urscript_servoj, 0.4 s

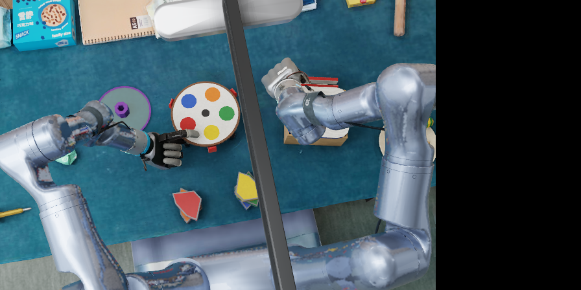R joints 95 -58 8 -113 52 51 -95, 379 -186 167, -36 -24 -90, 88 24 -42, 32, tips -10 101 120, -23 125 146, -30 85 92, -45 83 82, -60 78 70. L joints -85 -76 16 -77 152 30 131, 353 40 107, 25 -97 0, 2 0 -100, 24, tips -3 94 113, 16 115 143, 19 66 66, 34 65 59, 50 71 53. Camera -5 43 1221, 28 -4 -96, -15 -99 0
servoj([1.6550, -1.0080, 0.1481, -1.9781, 0.9080, 0.8956, -1.6665]) # right
rq_move(170) # right
set_thumb([-0.010, 0.101, 0.120]) # right
set_index([-0.023, 0.125, 0.146]) # right
set_middle([-0.030, 0.085, 0.092]) # right
set_ring([-0.045, 0.083, 0.082]) # right
set_little([-0.060, 0.078, 0.070]) # right
servoj([-1.4787, -1.3324, 0.2823, -1.3425, 2.6555, 0.5288, 2.2880]) # left
rq_move(191) # left
set_thumb([-0.003, 0.094, 0.113]) # left
set_index([0.016, 0.115, 0.143]) # left
set_middle([0.019, 0.066, 0.066]) # left
set_ring([0.034, 0.065, 0.059]) # left
set_little([0.050, 0.071, 0.053]) # left

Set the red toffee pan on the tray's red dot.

servoj([1.6636, -1.0394, 0.1701, -1.9441, 0.8979, 0.8847, -1.6566]) # right
rq_move(73) # right
set_thumb([-0.012, 0.092, 0.131]) # right
set_index([-0.022, 0.139, 0.148]) # right
servoj([-1.4459, -1.3143, 0.2834, -1.3521, 2.6620, 0.5344, 2.3177]) # left
rq_move(171) # left
set_index([0.016, 0.114, 0.142]) # left
